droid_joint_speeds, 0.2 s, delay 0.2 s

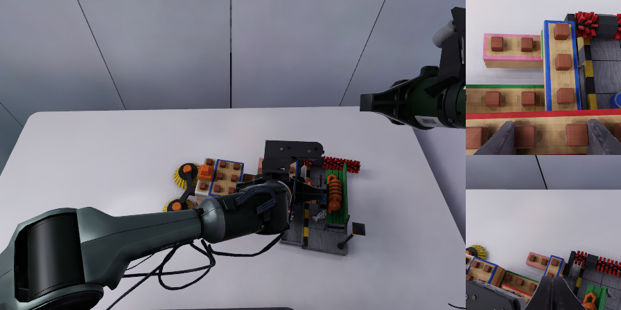R joints 2 64 -77 16 64 -6, 296 -250 393, 66 26 -71, 17 -96 -20, 0. L joints -65 123 -95 42 44 -84, 296 -143 143, 57 -26 -78, -20 -96 18, 45. Camera 2 -33 704, 55 -1 -83, -2 -100 0

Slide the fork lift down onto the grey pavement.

[0.10, 0.45, -0.39, 0.13, 0.01, 0.37, 1.00, 0.05, -0.10, 0.15, 0.02, -0.18, -0.08, 1.00]
